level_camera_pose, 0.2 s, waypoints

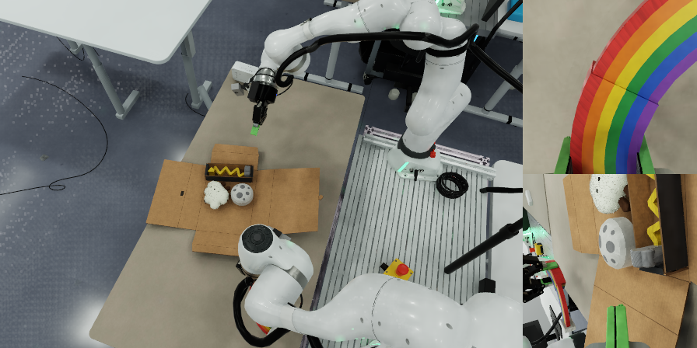R -24 1029 782, -29 47 -83, 16 88 44, 0. L -6 1096 278, 0 100 1, 89 0 -46, 41. Camera 1169, 0 86 51, 100 0 0
R494757446471547417516588544000 L499774319500600501589500454041

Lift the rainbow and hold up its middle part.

L499768320500600500589500455001
